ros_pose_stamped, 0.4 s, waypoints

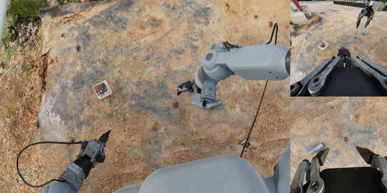R 351 -167 87, -10 23 -97, 41 89 17, 88. L 278 150 159, 62 -62 -48, -71 -71 0, 0. Camera 105 58 1447, 21 -5 -98, -22 -98 0
right_pose: {position: {x: 0.3511, y: -0.1672, z: 0.0874}, orientation: {x: -0.204, y: -0.971, z: -0.105, w: 0.073}}
right_gripper: {position: 0.0876}
left_pose: {position: {x: 0.2782, y: 0.1502, z: 0.1586}, orientation: {x: 0.794, y: -0.328, z: 0.473, w: 0.195}}
left_gripper: {position: 0.0000}

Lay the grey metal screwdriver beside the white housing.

right_pose: {position: {x: 0.3285, y: -0.2560, z: 0.0686}, orientation: {x: 0.023, y: -0.992, z: -0.004, w: 0.124}}
right_gripper: {position: 0.0885}
left_pose: {position: {x: 0.2781, y: 0.1504, z: 0.1583}, orientation: {x: 0.796, y: -0.324, z: 0.474, w: 0.193}}
